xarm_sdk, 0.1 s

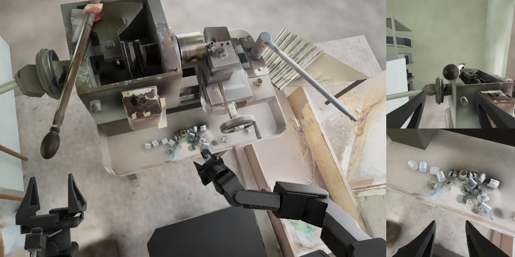R 406 26 784, 66 26 -70, 36 -93 -1, 39. L 373 418 1208, 96 -14 26, -15 -99 0, 68. Camera 252 231 1797, 27 -20 -94, -26 -96 13
right.set_servo_cartesian([406.0, 25.7, 784.1, -179.3, -45.5, 20.7])
right.set_gripper_position(333)
left.set_servo_cartesian([373.2, 417.8, 1208.3, -0.3, -75.1, 171.8])
left.set_gripper_position(578)

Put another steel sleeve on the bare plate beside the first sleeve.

right.set_servo_cartesian([418.0, 55.4, 776.5, -179.7, -45.3, 21.0])
right.set_gripper_position(342)
left.set_servo_cartesian([373.2, 417.7, 1208.3, -0.3, -75.1, 171.8])
left.set_gripper_position(581)
